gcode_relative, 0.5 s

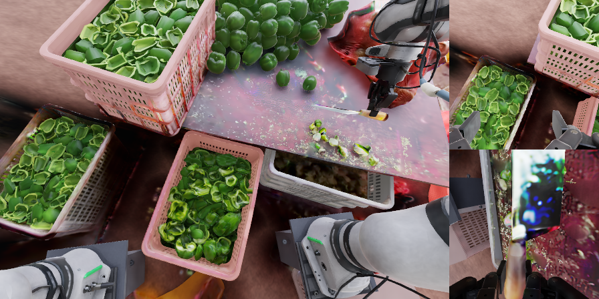R 403 -618 144, -54 2 -84, 79 -33 -52, 28. L 346 442 399, 48 1 -88, 1 -100 -1, 89. Camera 87 -8 702, 36 -10 -93, -12 -99 6

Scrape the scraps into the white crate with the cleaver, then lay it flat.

T1 G91 G1 X11.7 Y-7.3 Z-4.1 A0.2 B0.0 C4.5 S0.0
